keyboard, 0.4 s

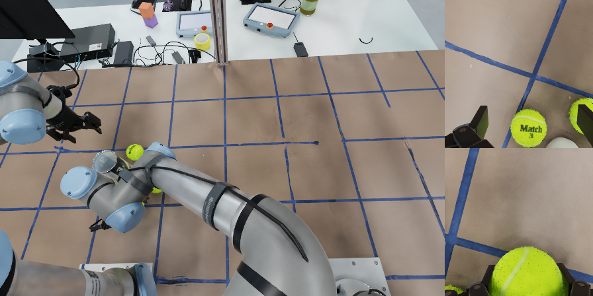R -359 757 127, 0 100 0, -94 0 -33, 64. L -525 643 349, 0 100 0, 93 0 38, 88. Camera 784, -5 91 41, 100 6 0

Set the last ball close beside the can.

R> d1 r74 s4 z24
